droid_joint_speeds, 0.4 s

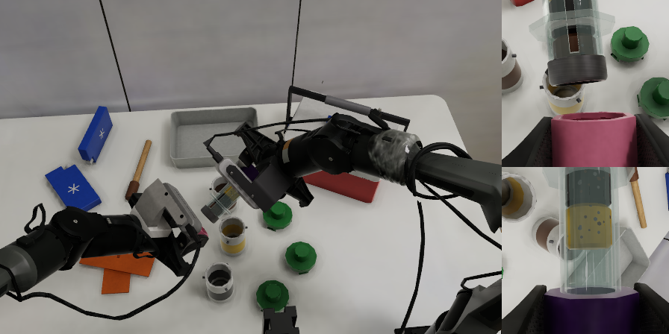R joints 47 85 -62 3 34 -96, 271 -17 230, 39 46 -80, 52 61 60, 46. L joints -29 65 -26 -67 28 85, 199 87 188, 32 -69 -65, -88 -47 6, 42. Camera -211 34 919, 58 -6 -81, -10 -99 0

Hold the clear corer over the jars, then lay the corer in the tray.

[-0.02, 0.00, 0.00, 0.03, 0.00, -0.05, 1.00, 0.01, -0.01, 0.03, -0.03, 0.01, 0.07, 1.00]
